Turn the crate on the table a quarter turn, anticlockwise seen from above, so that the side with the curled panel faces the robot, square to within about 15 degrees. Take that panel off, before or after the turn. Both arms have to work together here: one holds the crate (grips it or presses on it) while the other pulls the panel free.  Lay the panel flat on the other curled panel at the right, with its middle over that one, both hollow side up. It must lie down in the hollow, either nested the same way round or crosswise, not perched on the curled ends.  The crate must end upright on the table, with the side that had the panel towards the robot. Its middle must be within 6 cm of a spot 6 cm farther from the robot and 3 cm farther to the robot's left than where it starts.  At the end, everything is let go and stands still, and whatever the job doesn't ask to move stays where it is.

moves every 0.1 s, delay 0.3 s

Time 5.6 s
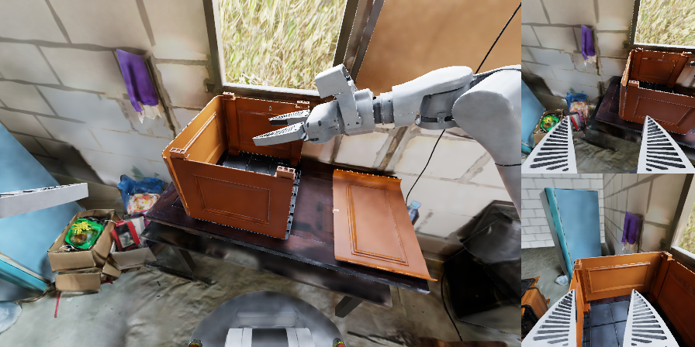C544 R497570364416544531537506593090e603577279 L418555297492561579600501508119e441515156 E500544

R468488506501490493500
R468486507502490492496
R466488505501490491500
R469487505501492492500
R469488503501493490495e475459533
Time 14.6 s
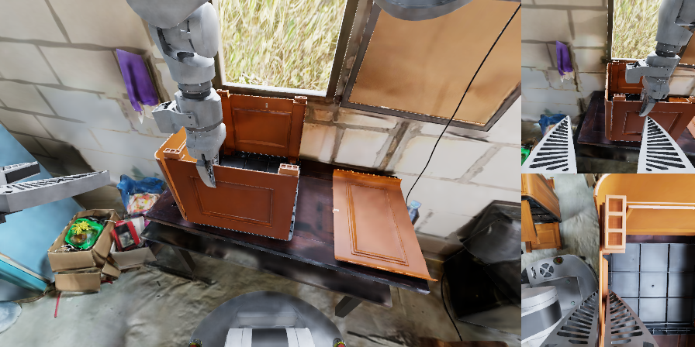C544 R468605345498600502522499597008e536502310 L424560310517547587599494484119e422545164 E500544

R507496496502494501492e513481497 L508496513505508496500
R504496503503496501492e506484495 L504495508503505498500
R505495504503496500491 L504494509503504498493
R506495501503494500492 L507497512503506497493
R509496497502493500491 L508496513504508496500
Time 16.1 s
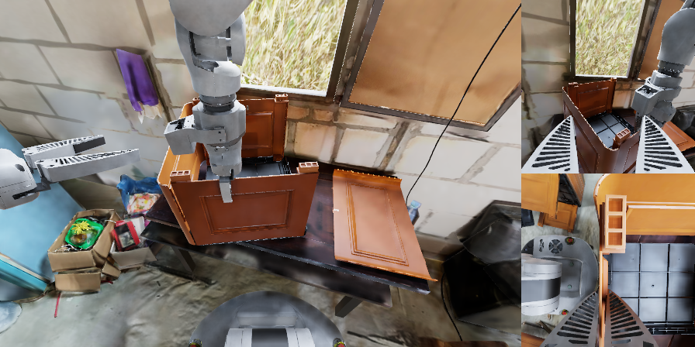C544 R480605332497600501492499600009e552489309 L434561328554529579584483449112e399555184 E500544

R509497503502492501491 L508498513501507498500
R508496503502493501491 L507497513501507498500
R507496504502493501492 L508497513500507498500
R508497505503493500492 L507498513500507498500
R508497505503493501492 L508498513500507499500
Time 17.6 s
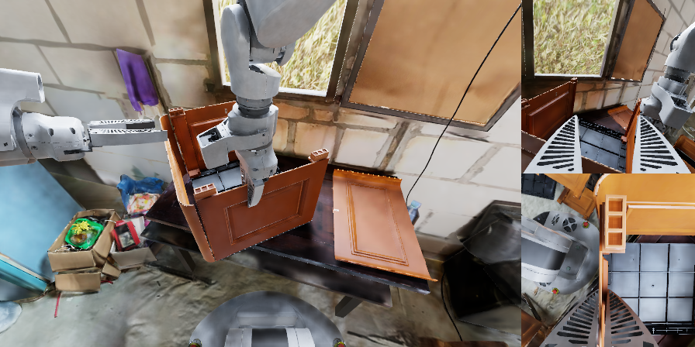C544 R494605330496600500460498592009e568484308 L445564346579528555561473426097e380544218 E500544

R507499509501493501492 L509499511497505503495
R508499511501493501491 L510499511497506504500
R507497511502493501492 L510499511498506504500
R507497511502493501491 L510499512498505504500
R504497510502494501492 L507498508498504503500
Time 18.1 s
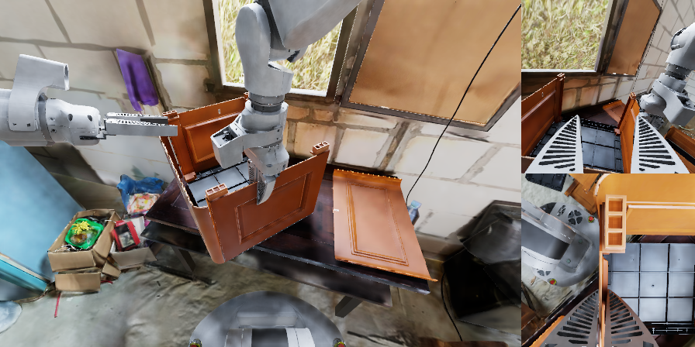C544 R500605333496600499449498586009e574485307 L449565352583534544554471421091e378534232 E500544

R504497510501494501491 L507499507498504504495
R506497513501493501492 L508501508498504505495e504491521
R507497516502493501491 L509501509498504506500e502499523
R507497516502493502492 L508487513500504507500
R507498514501493502492 L509481514501504507500
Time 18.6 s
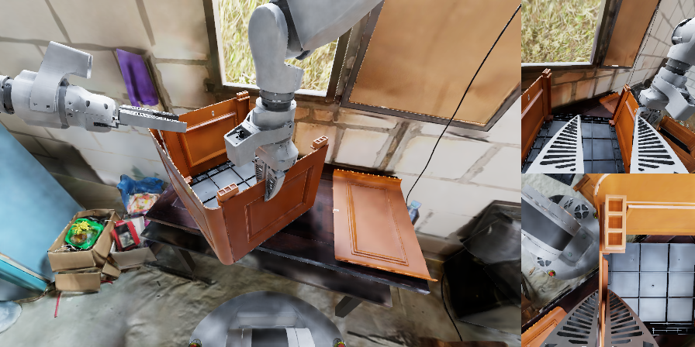C544 R504605335496600499439499580009e579486307 L453569356583542535550468420086e379525244 E500544

R506498514501494501492 L509481515502504509496e500502528
R506499515501494501491 L509481514502504510496e500510531
R506499516501494501492e510510502 L512481513501504510500e501513535
R506499515501494501491 L514481512501505509500e504509536
R504499513501495501492 L513480510502504506500
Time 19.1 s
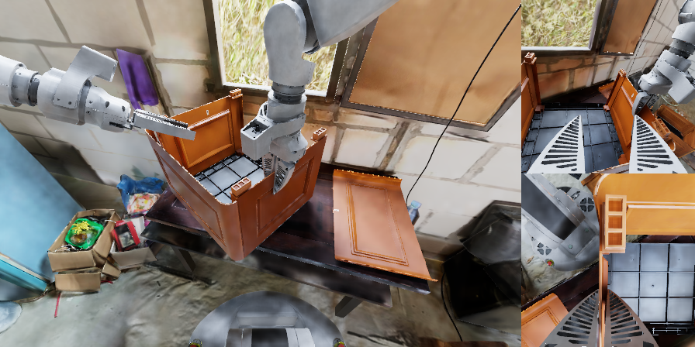C544 R509605341496600499431498572009e583487307 L455572359579553529550469419082e380526254 E500544

R504498513501495501491 L509485507502503505495
R506499515501494501491 L507495504500502507495
R505499516501494501492 L507496503499502507500
R505499515501495501491 L507496503499503507500
R506499514501495501491 L507496503500503506500e505483514
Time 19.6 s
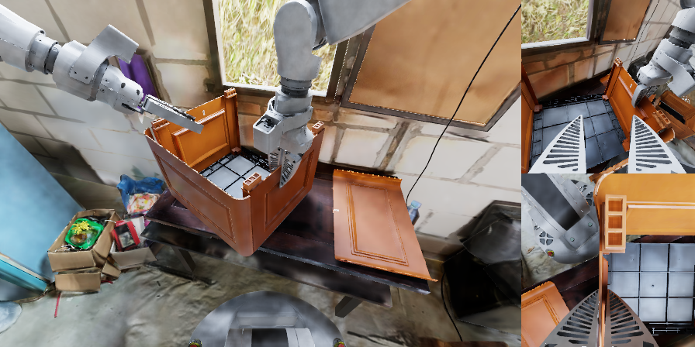C544 R513605346496600498425498566009e586491308 L458570363573563525550475417078e381529266 E500544

R506499515501495501492 L507495503501503506494e504481510
R505500515501495501491 L502493505502502506494
R505500516501495501492 L504495503501503506500
R505500515501494501491e498502501 L505499501500503507500
R505500515501494501492e497501501 L506499501500503506500e506482510
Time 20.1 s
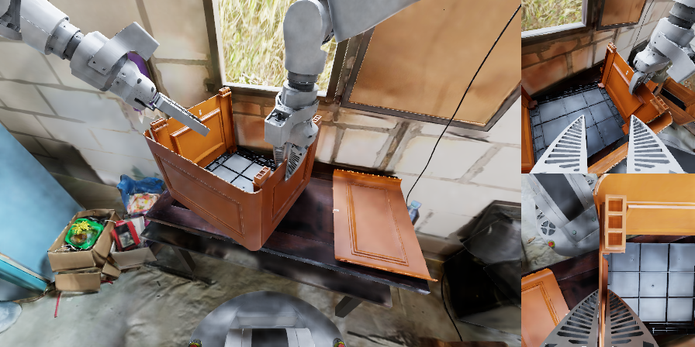C544 R517605352496600498419498559009e587494309 L461571364566573519549478416072e384523275 E500544

R502497513501496501492 L505498500500502504500e504482505
R501497514501496501491 L502492505503502504495
R504500514501495501491 L502497503502504505495
R503500514501495501491 L504501499501505505500
R502499514501495501491e494503503 L505500500501505505500e506484506
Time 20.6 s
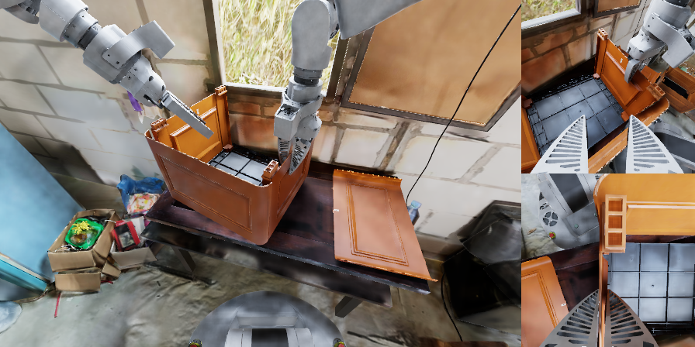C544 R521605359496600498415498552009e587496310 L463572365558580516547483414068e387517281 E500544

R503499515501495501491e492503503 L504502500501505505500e507481506
R500498513500496501491 L503493504503504504500
R499498513500496502491 L503497502503506503494
R501500512500495501491 L503502499502508502494
R501499513501495501491e492505504 L503504497502509502500
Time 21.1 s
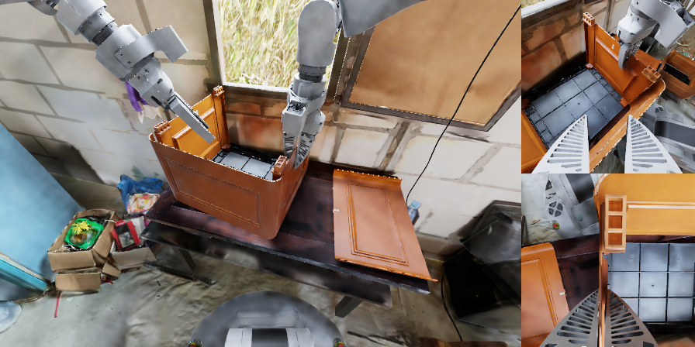C544 R524605366496600498411497545009e585499312 L465574365551585512542487410065e390511285 E500544

R502499514501495501491e490505504 L503505497502509503500e504486501
R498498509500497501491 L502501499502506502500e503485499
R496499509500497502491 L502493503504506499496
R500500510500496501491 L502500500503509498500
R500499514500495501491 L501505497503511498500
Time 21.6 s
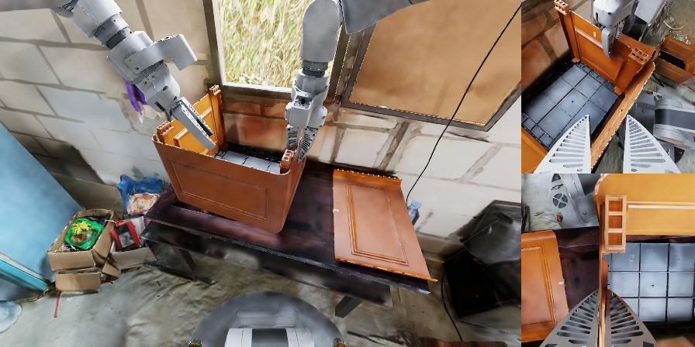C544 R527605372496600498408498538009e582503314 L466578363548587506530490405059e391508286 E500544

R500500511500496501491 L500505497502509498500
R500501511500496502491e489507503 L500502498502508497500
R501500512500495501491e486510504 L501499498502509495500
R497497515501495501491 L501500497502510495500
R494499511500496503491 L501497500503508496500
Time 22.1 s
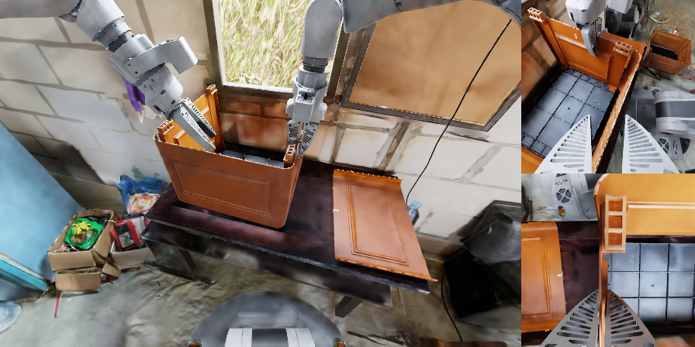C544 R529606377496600497406498533009e578509316 L467580363552586502516493402055e391507286 E500544

R495503504 L503500501503506497491
R495505500e496500500 L504508499502505499491
R494503499 L504514498501505500500
R492498502501499500491 L504516499501505500500e505497506
R490498502 L504515499501505499500e506496505
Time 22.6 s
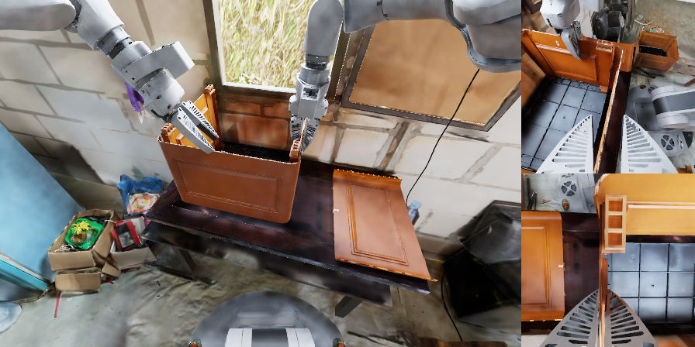C544 R531607382497600496404498528009e573516319 L468582362557582497502496400047e392505286 E500544

R493500500 L505504503503505499500
R495502500 L504506501502504499500
R495502500 L503509500502503500495
R496502501 L502510500501503500495
R496502501 L503509499501504500500
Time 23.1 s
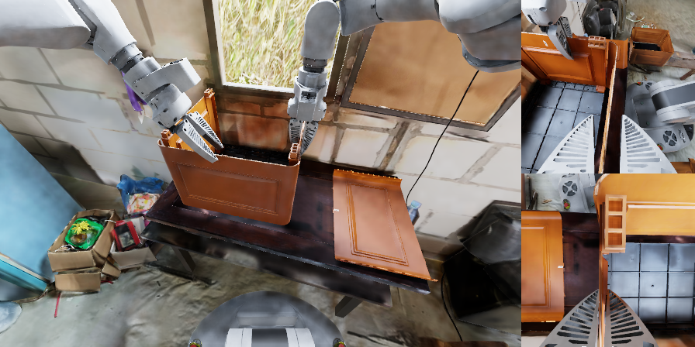C544 R530608382498600496404499527009e571516319 L470588362557582494493497400045e394505289 E500544

R497501501e497495499 L502509498500503500500e505494504
R497501501e497494499 L501508498500502500500e505493503
R494497501 L503498504503502499500
R493498500 L503501502
R494498500 L502504500501502500500
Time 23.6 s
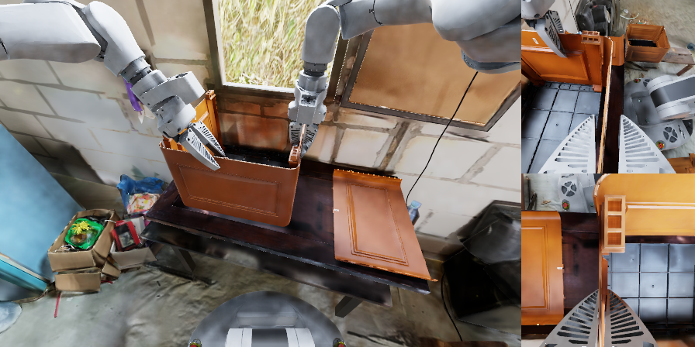C544 R531610382498600496404499528008e571516319 L471594361556582491489498401040e396505291 E500544

R495498501 L501505499e505495503
R495498501 L501505499500502500500e505493503
R495498501 L503497503
R496499501 L503499502502501499500
R496499501 L502502501
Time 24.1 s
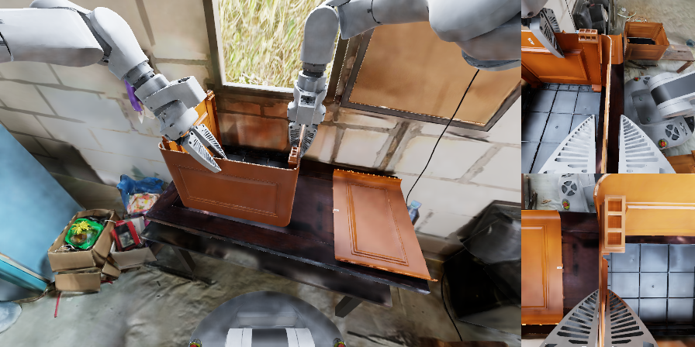C544 R530610381498600496404499527008e570515319 L471596361556583490486498401040e397504292 E500544

R496499501 L502503499500502499500
R496499501500500500492 L501504498e506494504
R496500501 L501504498500502500500e506492503
R496501500e499498499 L503497504503502500500
R496501499e500496499 L503499502
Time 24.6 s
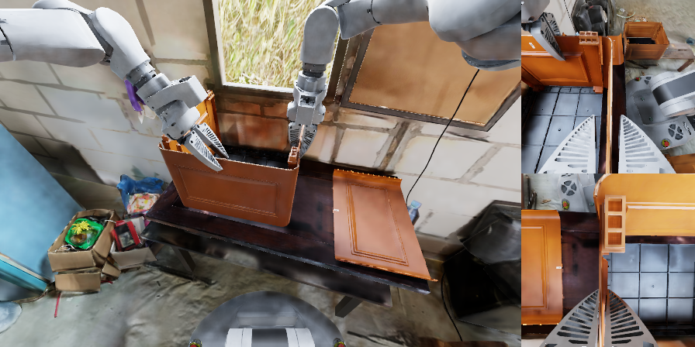C544 R530610382498600496404499527008e570515319 L472597361556582490484499401040e398504293 E500544

R496500499 L502502500
R497500499 L501502500
R498500499 L501502499e505495502
R498499500 Le504495502
R498499500 L502495504
